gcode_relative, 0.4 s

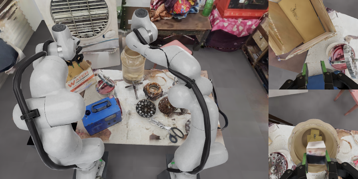R 726 44 379, 33 9 -94, 25 -97 0, 41. L 563 441 335, 16 7 -98, 42 -91 0, 34. Camera -173 37 1170, 55 0 -83, 3 -100 2

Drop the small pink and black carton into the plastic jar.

T1 G91 G1 X0.0 Y-0.1 Z0.2 A0.0 B0.0 C0.0 S2.8
T2 G91 G1 X0.0 Y0.0 Z0.0 A0.0 B0.0 C0.0 S34.1
